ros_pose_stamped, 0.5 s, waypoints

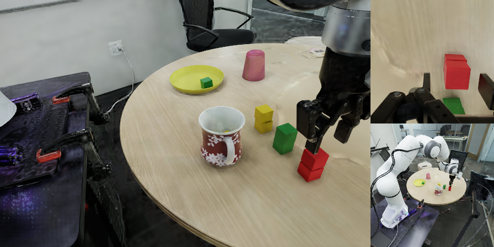R 606 -284 88, 1 -2 -100, -100 -1 -1, 57. Camera 306 -496 375, 20 77 -61, 95 -31 -9
pose: {position: {x: 0.6064, y: -0.2841, z: 0.0876}, orientation: {x: 0.710, y: -0.704, z: 0.012, w: 0.002}}
gripper: {position: 0.0573}

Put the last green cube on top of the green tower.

pose: {position: {x: 0.5692, y: -0.0800, z: 0.0922}, orientation: {x: 0.720, y: -0.694, z: -0.003, w: 0.000}}
gripper: {position: 0.0525}
